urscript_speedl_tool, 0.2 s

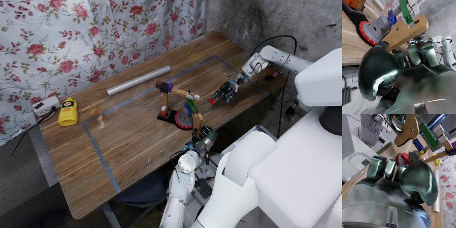R 220 866 729, -89 9 -46, -1 -99 -17, 14, tips 44 -144 240, 43 -167 239, 37 -138 147, 59 -137 142, 72 -143 123. L 135 895 557, -32 24 92, 94 -1 33, 12, tips -29 159 228, -29 182 227, -9 153 138, 12 156 132, 27 165 118. Camera 1002, 0 81 59, 100 0 0

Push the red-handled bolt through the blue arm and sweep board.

speedl(in_tool([0.117, 0.023, 0.113, -0.30, 0.03, 0.36]), a=5) # right
rq_move(255) # right
set_thumb([0.000, 0.000, 0.000]) # right
set_index([0.000, 0.000, 0.000]) # right
set_middle([0.000, 0.000, 0.000]) # right
set_ring([0.000, 0.000, 0.000]) # right
set_little([0.000, 0.000, 0.000]) # right
speedl(in_tool([0.000, 0.000, 0.000, 0.00, 0.00, 0.00]), a=5) # left
rq_move(255) # left
set_thumb([0.000, 0.000, 0.000]) # left
set_index([0.000, 0.000, 0.000]) # left
set_middle([0.000, 0.000, 0.000]) # left
set_ring([0.000, 0.000, 0.000]) # left
set_little([0.000, 0.000, 0.000]) # left
